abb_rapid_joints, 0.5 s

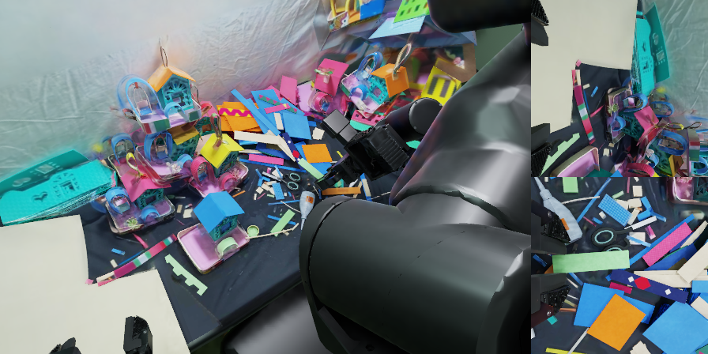R joints 23 -28 17 -134 -74 60 -70, 221 -169 77, 36 -6 -93, 5 -99 9, 21. L joints 37 8 45 -116 4 18 -63, 258 433 152, 75 -33 -58, -37 -93 4, 82. Camera 46 362 805, 32 -46 -83, -69 -71 13
T_ROB_R: MoveAbsJ [23.4,-28.2,17.5,-134.2,-73.6,60.3,-70.2], vmax, fine, tool0;
T_ROB_R: g_MoveTo 21.2;
T_ROB_L: MoveAbsJ [36.8,8.1,45.4,-115.9,4.3,18.3,-62.5], vmax, fine, tool0;
T_ROB_L: g_MoveTo 82.4;

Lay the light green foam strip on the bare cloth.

T_ROB_R: MoveAbsJ [26.3,-36.5,22.0,-138.7,-71.0,66.0,-62.4], vmax, fine, tool0;
T_ROB_R: g_MoveTo 19.9;
